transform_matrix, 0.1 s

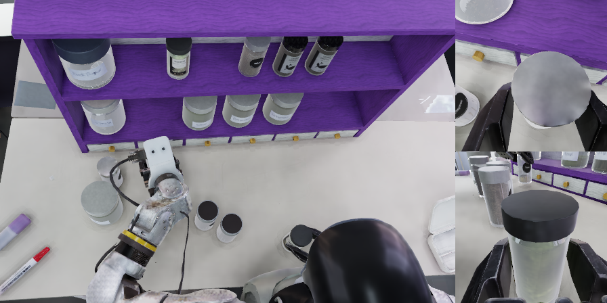R 144 -70 55, 61 78 -16, 79 -62 1, 40. L 346 214 74, 79 20 -58, 25 -97 0, 42. Camera 13 201 859, 38 -17 -91, -12 -98 13
right matrix: 0.092 0.787 0.610 0.144 0.130 -0.617 0.777 -0.070 0.987 0.008 -0.159 0.055; gripper: 0.040
left matrix: 0.568 0.247 0.785 0.346 0.141 -0.969 0.203 0.214 0.811 -0.005 -0.585 0.074; gripper: 0.042

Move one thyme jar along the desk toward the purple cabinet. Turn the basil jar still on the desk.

right matrix: 0.073 0.857 0.511 0.147 0.134 -0.516 0.846 -0.068 0.988 0.006 -0.152 0.064; gripper: 0.000
left matrix: 0.578 0.155 0.801 0.345 0.086 -0.988 0.129 0.186 0.812 -0.006 -0.584 0.084; gripper: 0.000
